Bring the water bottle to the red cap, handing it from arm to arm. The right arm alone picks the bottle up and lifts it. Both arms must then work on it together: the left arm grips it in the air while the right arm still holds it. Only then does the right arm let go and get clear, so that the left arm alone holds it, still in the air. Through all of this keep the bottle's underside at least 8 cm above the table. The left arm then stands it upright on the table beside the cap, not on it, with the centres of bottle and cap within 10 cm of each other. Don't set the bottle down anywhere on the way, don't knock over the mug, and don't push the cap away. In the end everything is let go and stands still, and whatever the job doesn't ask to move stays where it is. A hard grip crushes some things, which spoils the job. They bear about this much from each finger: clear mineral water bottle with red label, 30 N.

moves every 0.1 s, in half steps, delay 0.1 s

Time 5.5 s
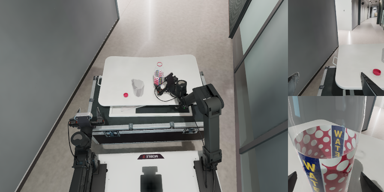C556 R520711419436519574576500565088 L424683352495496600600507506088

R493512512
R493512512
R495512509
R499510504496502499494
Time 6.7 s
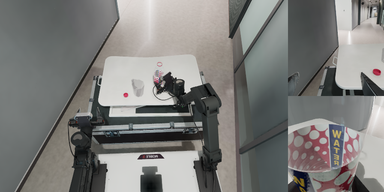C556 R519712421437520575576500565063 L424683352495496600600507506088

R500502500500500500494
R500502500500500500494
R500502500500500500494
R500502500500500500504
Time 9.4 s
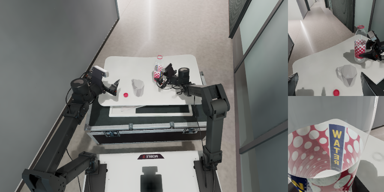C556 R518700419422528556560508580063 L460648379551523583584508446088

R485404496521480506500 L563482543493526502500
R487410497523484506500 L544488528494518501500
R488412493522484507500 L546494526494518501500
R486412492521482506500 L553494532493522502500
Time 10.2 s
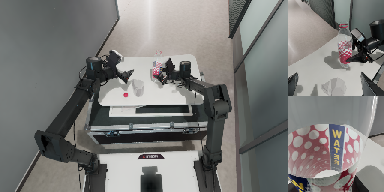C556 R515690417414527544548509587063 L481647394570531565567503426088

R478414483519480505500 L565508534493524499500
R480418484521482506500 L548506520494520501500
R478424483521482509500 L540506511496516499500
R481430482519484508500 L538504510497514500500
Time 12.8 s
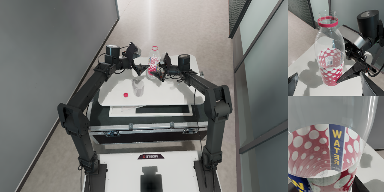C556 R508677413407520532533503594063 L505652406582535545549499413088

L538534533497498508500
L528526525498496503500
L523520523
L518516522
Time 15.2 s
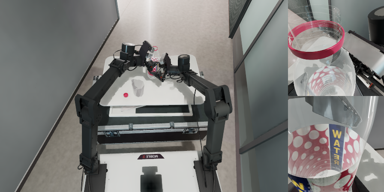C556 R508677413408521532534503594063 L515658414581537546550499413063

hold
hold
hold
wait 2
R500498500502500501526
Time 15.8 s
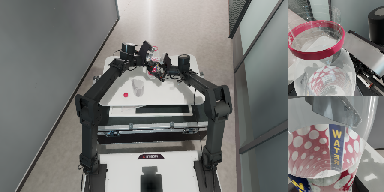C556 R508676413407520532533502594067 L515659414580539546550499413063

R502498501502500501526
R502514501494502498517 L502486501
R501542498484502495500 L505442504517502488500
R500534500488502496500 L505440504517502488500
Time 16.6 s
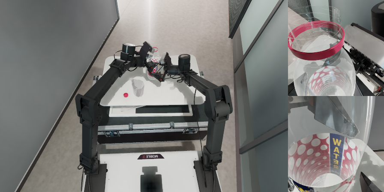C556 R509677412408520533534503594087 L515659414580538546550499413063

R564484477
R567476474
R560480473 L473498499500494500500
R555484472 L446494498501488498500
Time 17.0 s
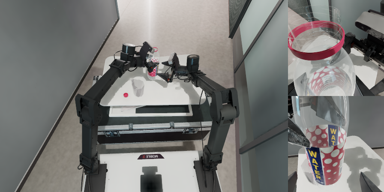C556 R522674409408520534535503594087 L514660413580539546550498414063

R546488478 L424490499501484498500
R539490480 L417488505504480498500
R532490482 L422492502504482498500
R528490481 L425498501503482500500
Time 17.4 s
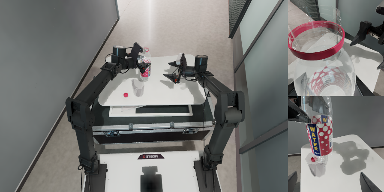C556 R531672406408520534535503594087 L498658412575537555559498420063

R525490484 L423500500503482500500
R525492484 L422500502503480500500
R524492486 L418502504503480500500
R520492485 L418506504503480500500
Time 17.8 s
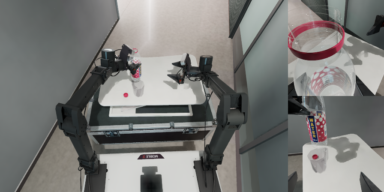C556 R535671405408520534535503594087 L483658411569536563568498426063

R518492487 L418508504503480500500
R516492487 L421516503503480500500
R516492487 L422520502503480500500
R514492488 L425522501502480501500
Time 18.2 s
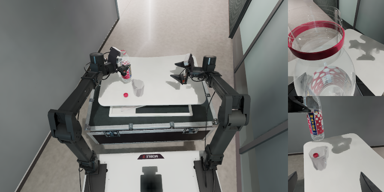C556 R538671403408520534535503594087 L470660410563535570575499434063

R510494490 L429532502502480501500
R506494492 L431542504503480500500
R503492492 L433550503503480500500
R502492491 L445558505503480500500
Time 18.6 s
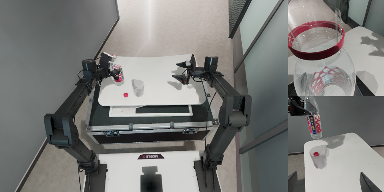C556 R540671403408520534535503594087 L456669409554534577582498443063

R501492493 L459560506503482500500
R499492494 L471558508503486500500
R501494496 L478542508503490500500
R501494496 L483538509503492502500
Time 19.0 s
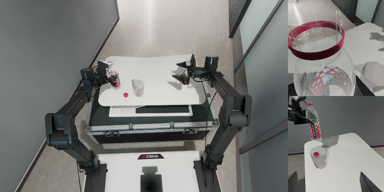C556 R540670402408520533534503594087 L452678408550533580585498448063

R501494496 L487538510502494501500
R500496497 L490540510
L491538508
L492530507
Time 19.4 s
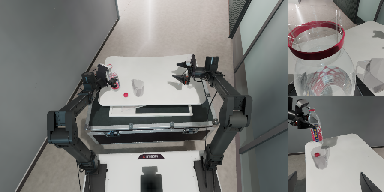C556 R540670402408519533534503594087 L452684409549532581586499448063

L492526507
L492526507
L492526507
L492528507
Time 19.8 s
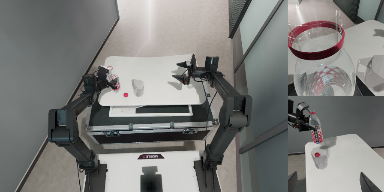C556 R540670402408519533534503594087 L452686409549532581586499449063

L493524505
L493518505
L493512505
L493510505
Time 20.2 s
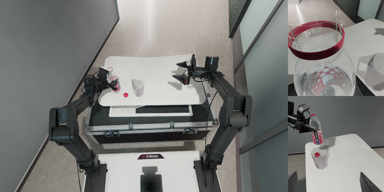C556 R540670402408519533534503594087 L452687409549532581586499449063

L493512505
L495510503
L495506503
L496502502
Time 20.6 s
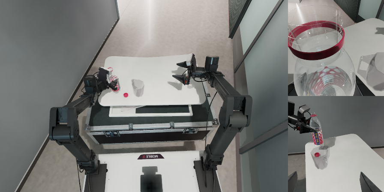C556 R540670402408519533534502594087 L451689409548533581586499450063

hold
hold
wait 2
L500506500
L500512500
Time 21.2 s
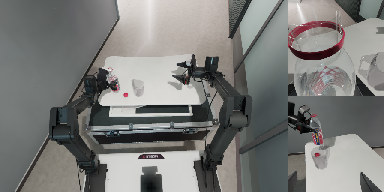C556 R540670402408519533534502594087 L451689409548533582587499450063

L500516500
L501518498
L500514500
L500512500
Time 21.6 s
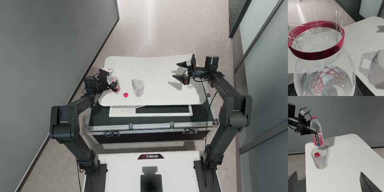C556 R540670402408519533534502594087 L451692409548533582587499450063

L500508500
L500508500
L500506500
hold
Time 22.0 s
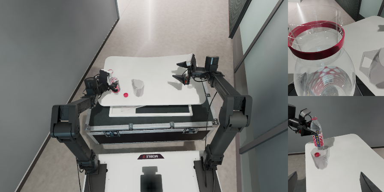C556 R540670402408519533534502594087 L451693410548532582587499450063

L501504498499500502525
L501504498499500502525
L502514494494500501516
L500530490487500500500
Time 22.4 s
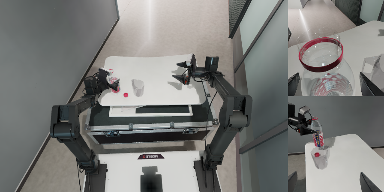C556 R540670402408519533534502594087 L451689411548528583587502450086

L502528491487500500500
L501520493492500501500
L500512497
L486496476
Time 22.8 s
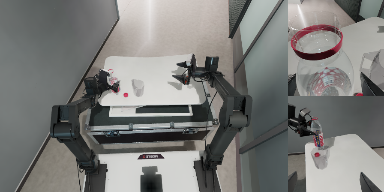C556 R540670402408519533534502594087 L451692409548532582587500450086

L473482450
L477478458
L473462453
L467450435
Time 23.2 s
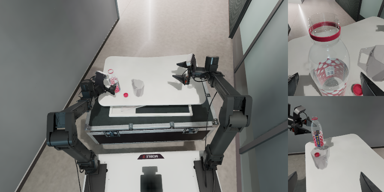C556 R540670402408519533534502594087 L445687400547532582587500451086

L466422434
L474416443
L483424461
L490432474
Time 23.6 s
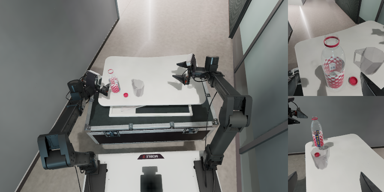C556 R540670402408519533534502594087 L440670391547531583587500450086

L496464486
L498488493
hold
hold
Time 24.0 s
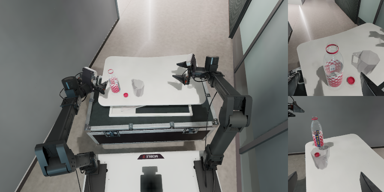C556 R540670402408519533534502594087 L440668390547532582587499450086

hold
hold
hold
hold
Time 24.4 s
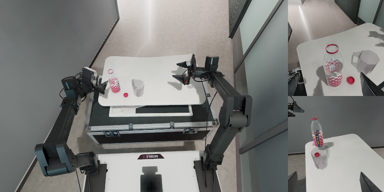C556 R540670402408519533534502594087 L440667390547532582587499450086

hold
hold
hold
hold
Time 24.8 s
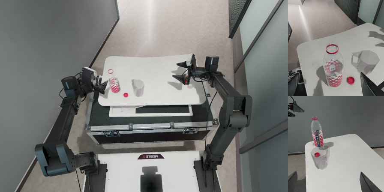C556 R540670402408519533534502594087 L440667390548532582587499450086

hold
hold
hold
hold
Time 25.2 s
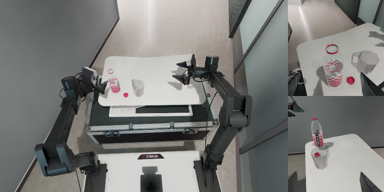C556 R540670402408519533534502594087 L440667390548532582587499450086

done
